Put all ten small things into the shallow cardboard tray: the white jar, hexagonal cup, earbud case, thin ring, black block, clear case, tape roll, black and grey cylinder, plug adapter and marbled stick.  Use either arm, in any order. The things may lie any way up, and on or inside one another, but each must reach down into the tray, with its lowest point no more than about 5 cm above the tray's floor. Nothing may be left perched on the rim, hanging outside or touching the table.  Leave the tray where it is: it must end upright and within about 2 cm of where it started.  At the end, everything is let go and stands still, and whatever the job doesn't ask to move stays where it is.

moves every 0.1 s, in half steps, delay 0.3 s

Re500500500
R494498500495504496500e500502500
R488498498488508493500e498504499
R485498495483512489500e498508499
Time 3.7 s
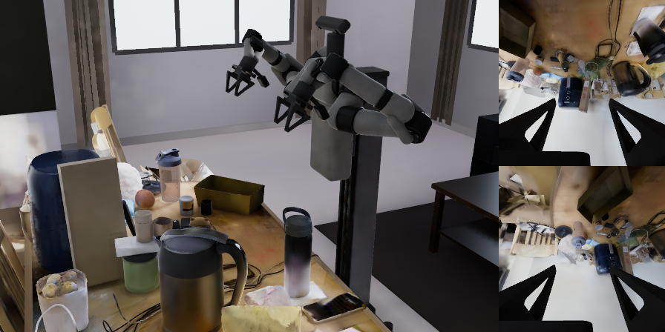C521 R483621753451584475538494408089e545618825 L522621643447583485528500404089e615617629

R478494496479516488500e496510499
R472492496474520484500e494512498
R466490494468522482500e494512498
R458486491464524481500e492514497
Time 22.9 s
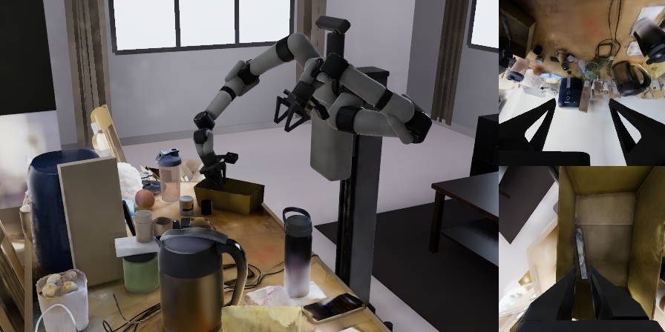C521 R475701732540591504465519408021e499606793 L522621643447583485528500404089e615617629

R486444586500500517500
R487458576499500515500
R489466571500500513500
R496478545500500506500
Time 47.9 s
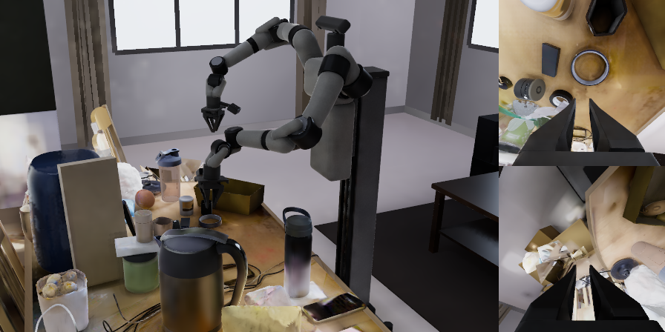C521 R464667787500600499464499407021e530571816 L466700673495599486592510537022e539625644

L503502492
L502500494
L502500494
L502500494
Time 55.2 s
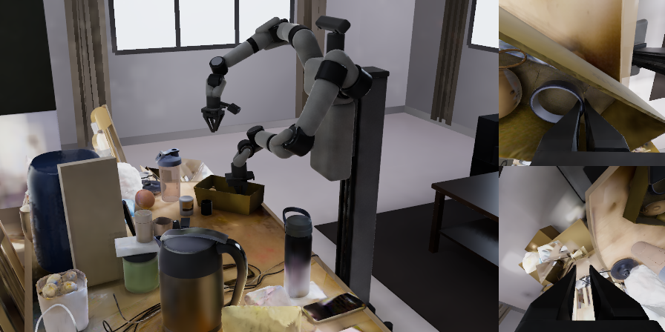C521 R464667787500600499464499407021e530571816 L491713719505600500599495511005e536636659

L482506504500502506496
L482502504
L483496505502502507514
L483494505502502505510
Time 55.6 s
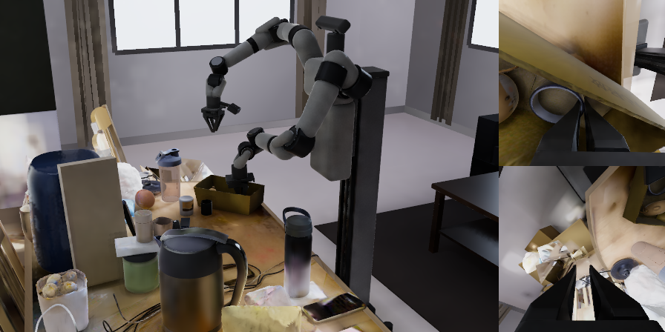C521 R464667787500600499464499407021e530571816 L492715719505600501599495511005e537637659

L483494505501500504507
L483492505
L486494503
L489494502
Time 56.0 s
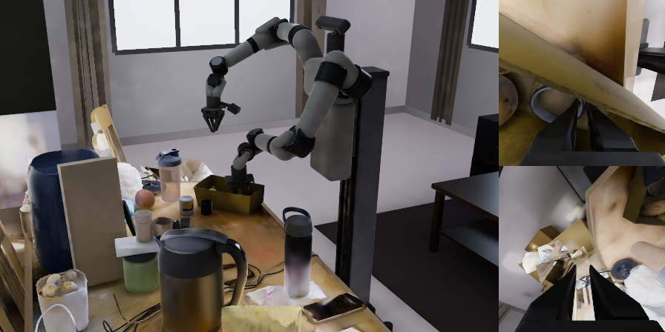C521 R464667787500600499464499407021e530571816 L491716719505600501599495510014e537638660

L491496501
L494498500
L496498501
hold
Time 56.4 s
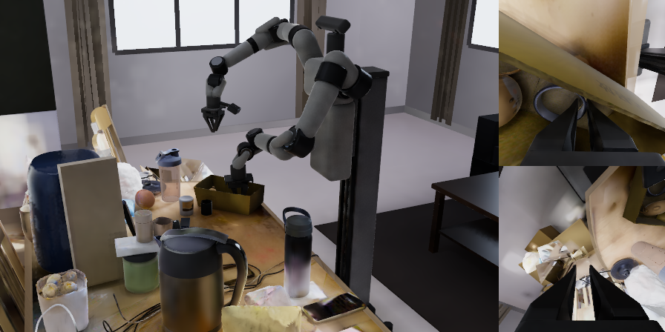C521 R464667787500600499464499407021e530571816 L490715720504600501599496511014e537638660

hold
L500488500
L500474500
L501454498500502500500
L506442500
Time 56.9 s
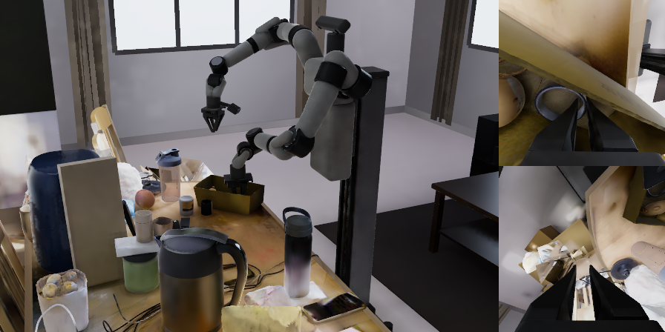C521 R464667787500600499464499407021e530571816 L489715720503600501599497511014e536637660

L504428478501506496500
L502420458501510496500
L491440437499510496532
L481462429501510496532
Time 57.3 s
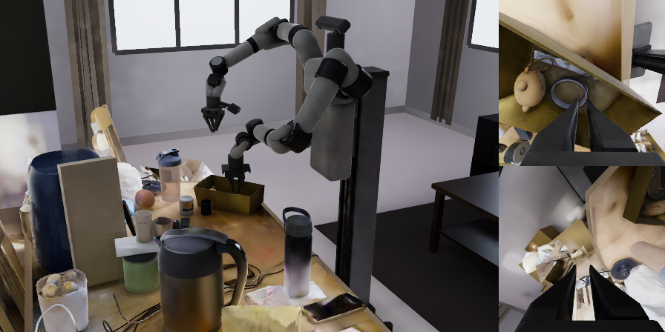C521 R464667787500600499464499407021e530571816 L487704721500600502600500509014e534632657

L488476428499508496519
L491486424499508496500
L487488429502510494500
L487494425502508494500
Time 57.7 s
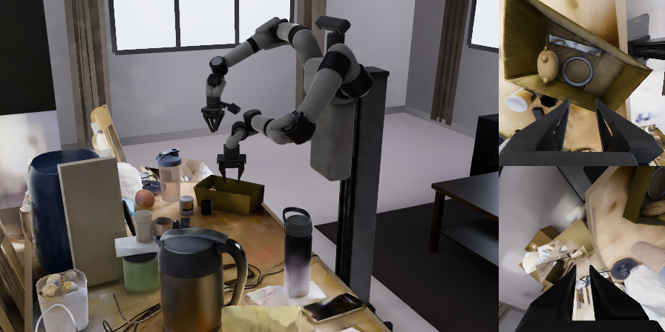C521 R464667787500600499464499407021e530571816 L483693710500600503600500501044e536622648

L497500450
L498504453499504496500
L491506443502508494500
L481506423501506496500
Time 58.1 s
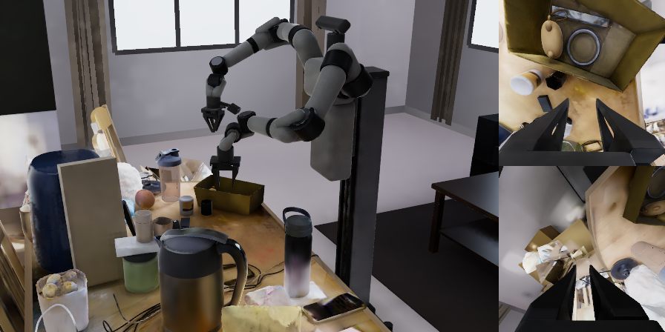C521 R464667787500600499464499407021e530571816 L478690697500600504600500495045e541618640

L497510444
L500510453502504494500
L489510447504508495500
L482514426501506496500
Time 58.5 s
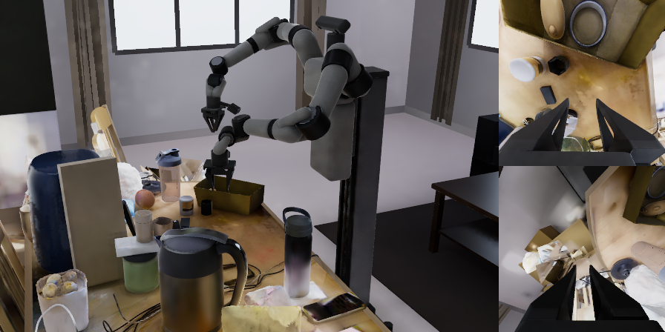C521 R464667787500600499464499407021e530571816 L474691686500600504599500490045e544616636

L500516447
L499516455501502496500
L489516449503508497500
L480518431503506499500
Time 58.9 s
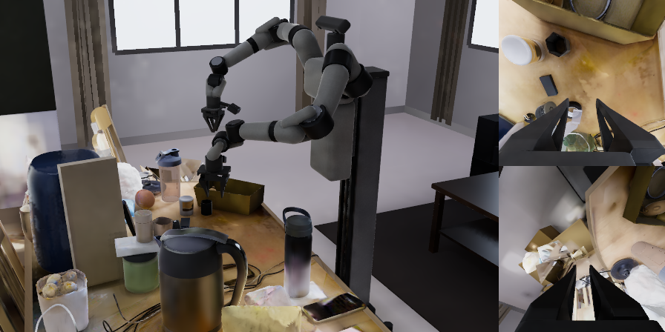C521 R464667787500600499464499407021e530571816 L470692675501600505599500484045e546614634

L492514457
L496516458503504497500
L487518447503508497500
L481518434501506498500
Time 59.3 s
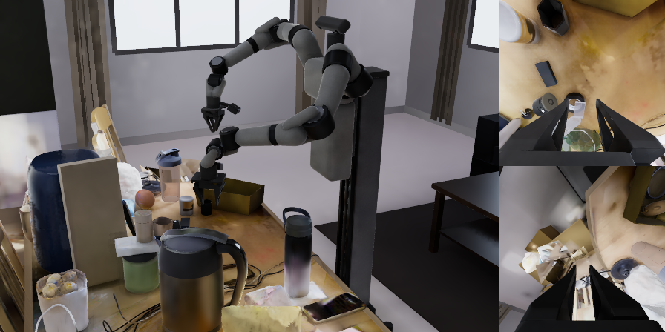C521 R464667787500600499464499407021e530571816 L467694665502600506598499480045e547614633

L491514461
L492510482503506499500
L488510481504506499500
L489510473502504501500
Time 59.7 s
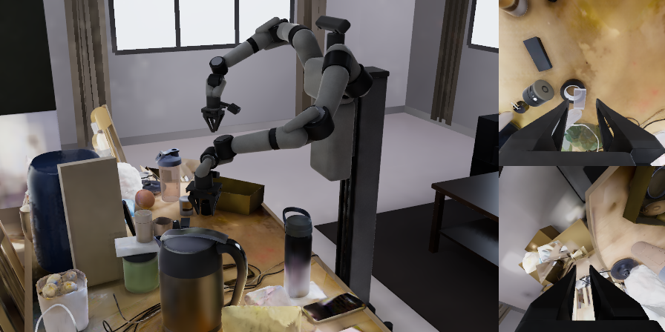C521 R464667787500600499464499407021e530571816 L464697653503600506597498477045e547615633

L496512475
L496510488
L495506492503504499500
L496504492
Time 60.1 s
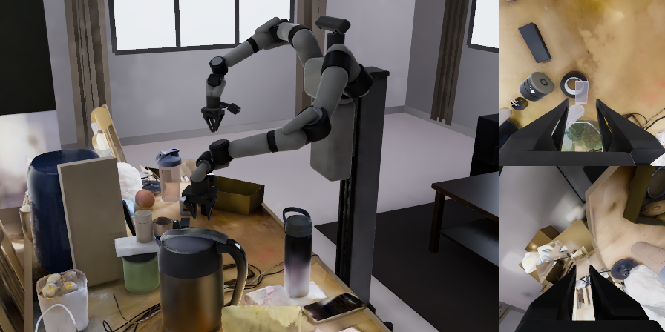C521 R464667787500600499464499407021e530571816 L462698647503600507596499473045e545616634

L498506493
L500506494
L500506494500502500500
L498506493
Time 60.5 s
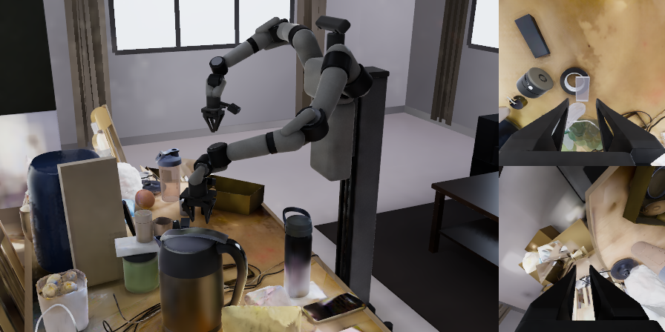C521 R464667787500600499464499407021e530571816 L460699645503600508596499472045e544617635

L499504497
hold
L501502504
L501502503
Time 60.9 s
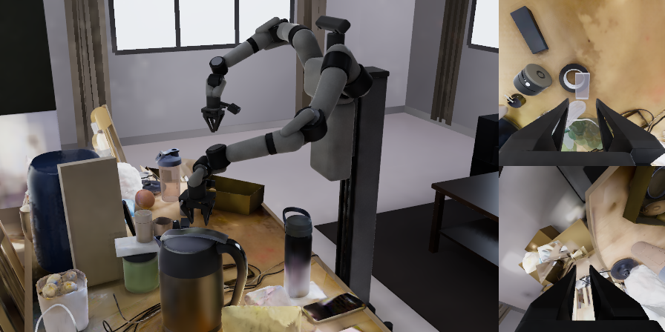C521 R464667787500600499464499407021e530571816 L460700643503600507596499471045e543617636

hold
hold
hold
hold
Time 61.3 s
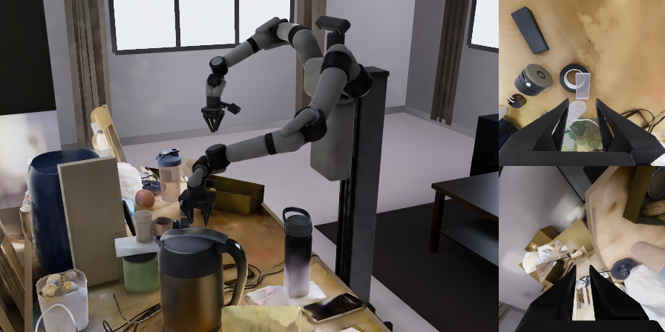C521 R464667787500600499464499407021e530571816 L460700643503600508596499471045e542617636

hold
L501524503
L501548504
L505554508
L504544512
L497526508
L497518503
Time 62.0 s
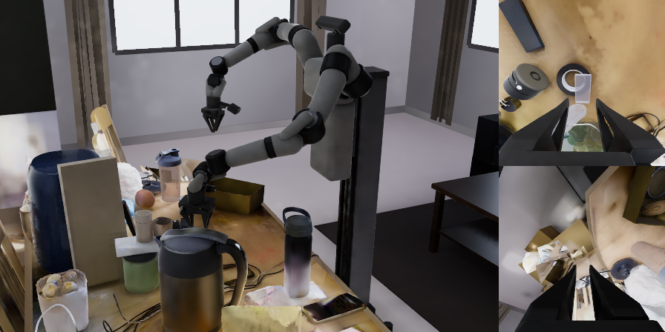C521 R464667787500600499464499407021e530571816 L460706643503600507596499471045e541619638

L499512504
L499510504
L499504502500502500460
L499500502500502500460
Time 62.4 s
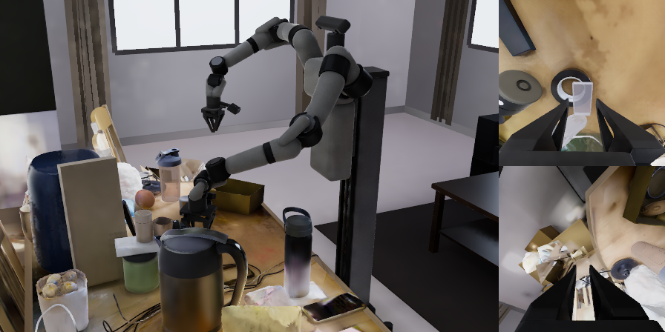C521 R464667787500600499464499407021e530571816 L460711644503600508596499471045e540622640

L499500502500500500470
L500500500500500500472
L500500500500500500472
L500500500500500500472
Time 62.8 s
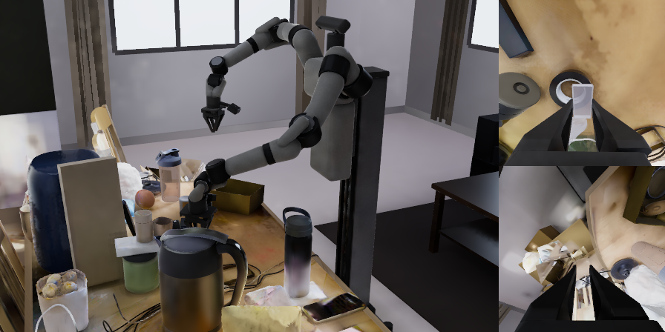C521 R464667787500600499464499407021e530571816 L460712644503600508596499470030e540623640

L498488499
L500478500
L501462503
L504450499
L508436503
L513426511
L511450504
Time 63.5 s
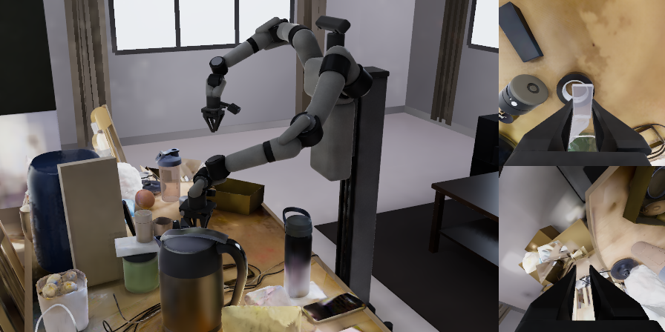C521 R464667787500600499464499407021e530571816 L459708646502600509595501470030e541621639

L507482492
L510502489
L513506492
L513506494
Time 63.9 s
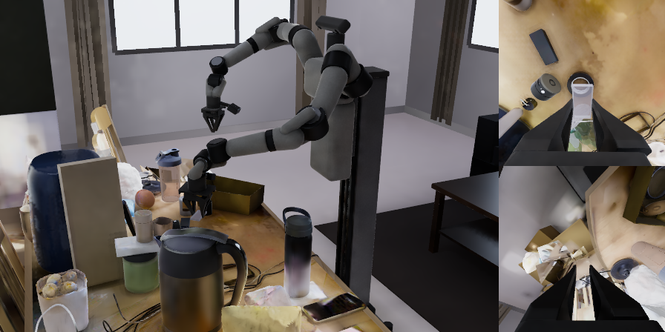C521 R464667787500600499464499407021e530571816 L459696649501600509595502469030e544616635

L513506494
L508504496
L504502499
hold
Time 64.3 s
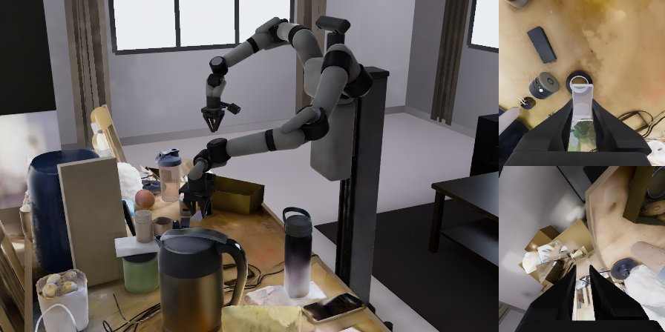C521 R464667787500600499464499407021e530571816 L459696648502600508595501470030e544615635

hold
hold
hold
hold
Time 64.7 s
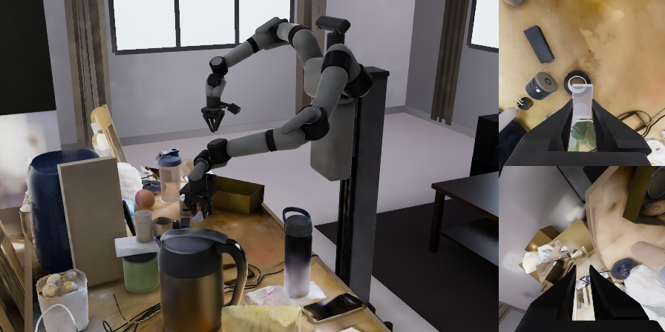C521 R464667787500600499464499407021e530571816 L460697648503600508595500470030e544615634

L514494526501488496490
L528486553503474492490
L521484552502482494490
L519482547502482494490
L525480549501472492490
L521480548502480494490
L517480553501480496490
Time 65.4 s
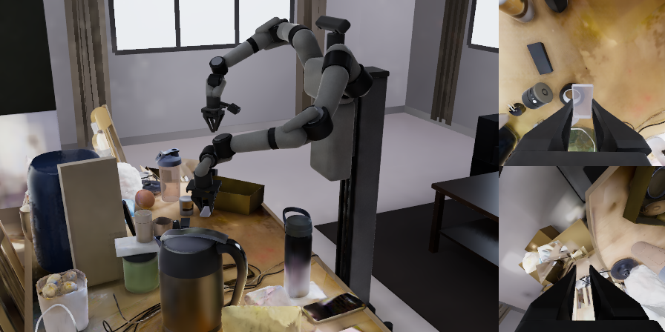C521 R464667787500600499464499407021e530571816 L465696657507599510599495485030e546615633

L523480555500474494490
L521482552502482494490
L519482554501480496490
L521482561502474494490
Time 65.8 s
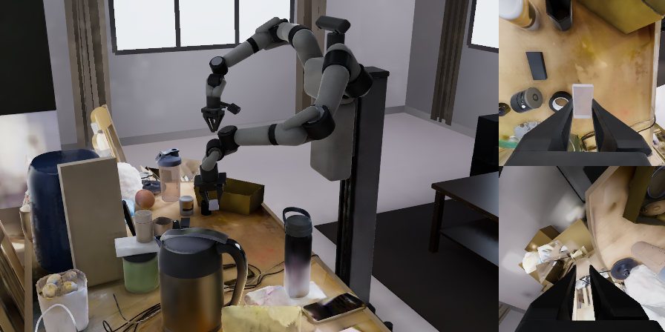C521 R464667787500600499464499407021e530571816 L471693666511599513599489504030e547614633

L515484565503482497490
L513484564503482497490
L521488565501474496490
L516490561503482499490
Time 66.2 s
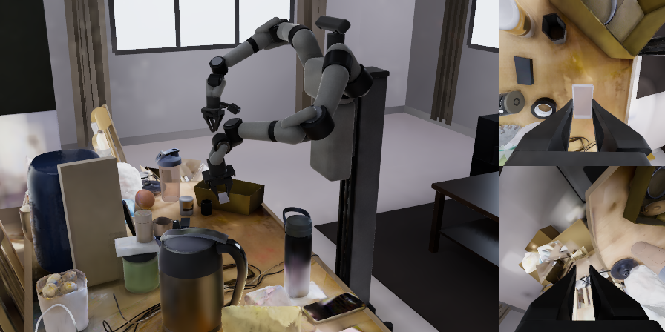C521 R464667787500600499464499407021e530571816 L478691676515598516596482522030e546615634

L519492566503482497490
L521494565502474494490
L517494564503482497490
L519496566503482497490
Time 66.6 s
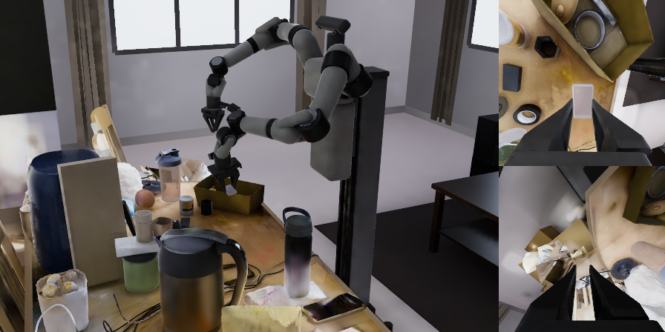C521 R464667787500600499464499407021e530571816 L483689686517597519590477538030e544618637

L521500565501474496490
L517498564505480498490
L511500559503480499490
L508506554499472497490
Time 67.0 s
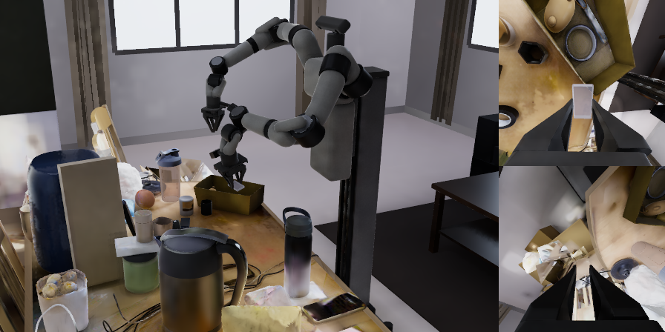C521 R464667787500600499464499407021e530571816 L489690697519596523580472553030e541623642

L509506550499474497490
L515516563502470494490e486512527
L521532565503466492490
L511530546499472496490
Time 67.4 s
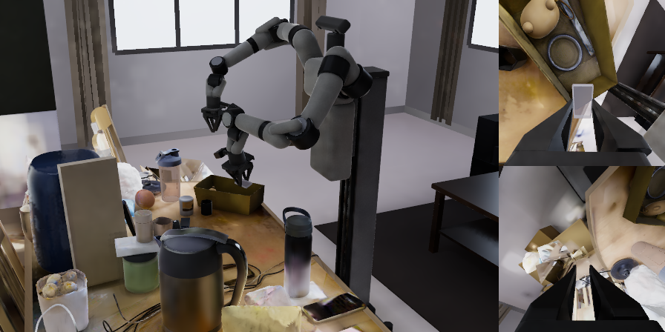C521 R464667787500600499464499407021e530571816 L494691708519594527571468563030e537625646

L480524514495476502490
L472534513497474503490e475462523
L500546517497480497490e482482525
L493524514500488500490
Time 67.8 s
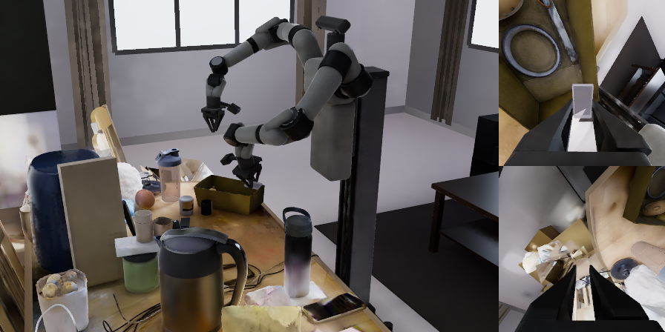C521 R464667787500600499464499407021e530571816 L501698719521592534555461574030e533620649

L483514511501492504490
L485520507501494504490e488484517
L487522506e484478522
L487512506
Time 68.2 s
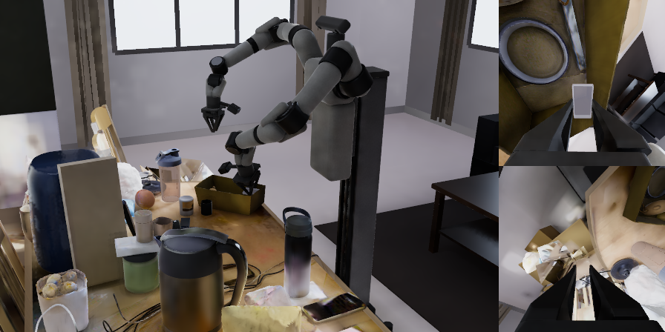C521 R464667787500600499464499407021e530571816 L501705721519592535544460580030e530616653

L482504508501498504490
L487504508
L487506506e484474520
L490508509e482468525
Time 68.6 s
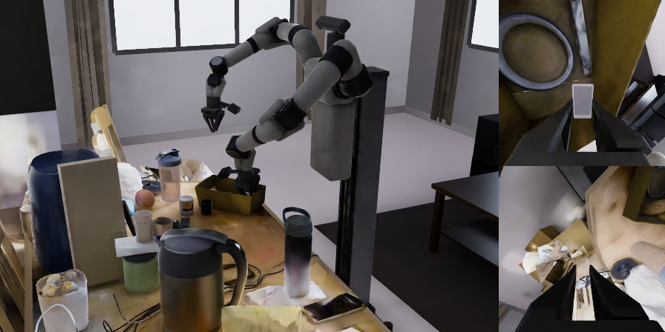C521 R464667787500600499464499407021e530571816 L501710721519592535543460581030e529614655

L483502507
L480502508
L487502506
L489500507501500504514e491484514
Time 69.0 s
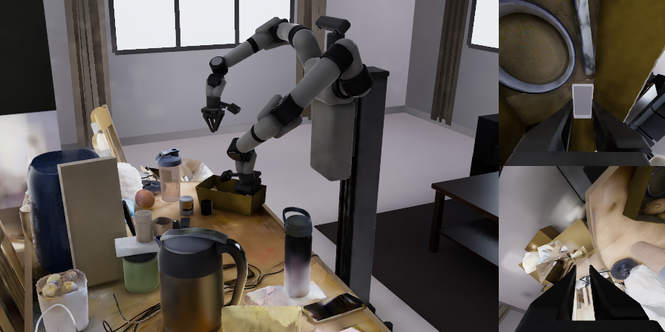C521 R464667787500600499464499407021e530571816 L502713721519592535542460582030e527612658

L491498507501500504510e491484514
L487494508501500504508
L483492507
L487494508
